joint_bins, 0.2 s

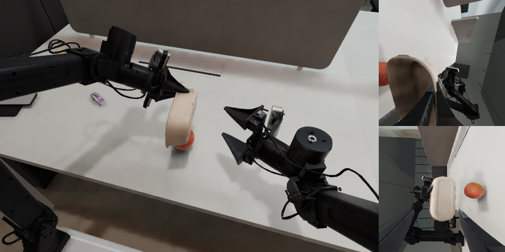R joints 25 92 40 50 -40 87, 344 -21 195, 42 91 -6, -1 -6 -100, 88. L joints -9 94 72 -19 52 -53, 399 110 214, 34 -85 -40, 13 -37 92, 5. Camera -22 -58 612, 61 22 -76, 34 -94 0

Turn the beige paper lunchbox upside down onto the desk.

130 134 129 138 127 135 255 123 128 111 184 137 94 4
